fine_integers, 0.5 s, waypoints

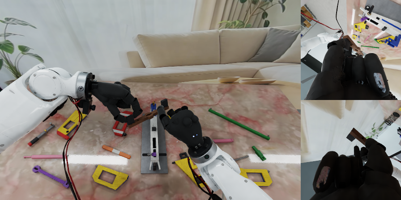R 422 -55 276, 55 76 -36, -37 -17 -91, 26, tips 0 -138 189, 9 -165 185, -26 -133 97, -14 -131 88, 7 -125 77. L 387 45 297, -64 -41 -65, 59 -80 -8, 21, tips -39 135 191, -33 150 183, -41 124 94, -31 126 85, -12 122 85. Camera 96 -12 689, 68 -1 -73, 0 -100 1
42166,-5526,27559,-17831,7834,-2835,2585,1,-13805,18888,945,-16464,18473,-2613,-13316,9663,-1363,-13064,8779,734,-12499,7694,38725,4474,29694,25429,8874,-11958,2079,-3925,13511,19066,-3288,14960,18333,-4071,12371,9358,-3064,12573,8517,-1200,12249,8468

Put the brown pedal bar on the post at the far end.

43515,-3698,26491,-17889,7883,-2785,1878,307,-14132,18678,1136,-16022,18205,-2613,-13316,9663,-1366,-13067,8777,734,-12500,7694,38725,4473,29695,25437,8873,-11957,0,-3961,13486,19077,-3318,15017,18364,-4072,12371,9358,-3066,12577,8515,-1200,12250,8466
